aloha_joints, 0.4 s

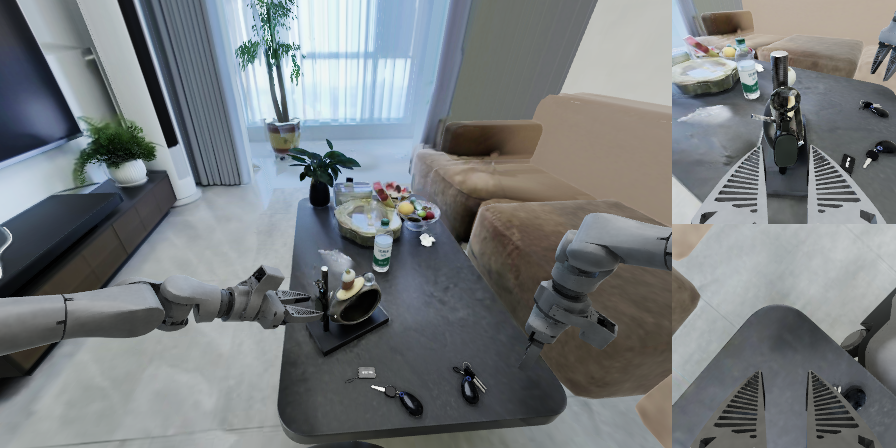R joints 30 -75 -108 -93 -140 56 -40, 420 -477 89, -2 -2 -100, -69 73 0, 58. L joints -12 70 99 -107 -59 4 -13, 538 74 167, 42 -69 -58, -86 -52 -1, 58. Base. Camera 45 23 753, 84 -3 -55, -3 -100 0
[-0.208, 1.223, 1.725, -1.861, -1.032, 0.075, -0.231, 0.48, 0.532, -1.308, -1.882, -1.630, -2.446, 0.984, -0.693, 0.48, 0.000, 0.000, 0.000]

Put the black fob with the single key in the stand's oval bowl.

[-0.228, 1.339, 1.725, -1.952, -1.026, 0.074, -0.273, 0.49, 0.529, -1.302, -1.842, -1.740, -2.338, 1.092, -0.574, 0.49, 0.000, 0.000, 0.000]
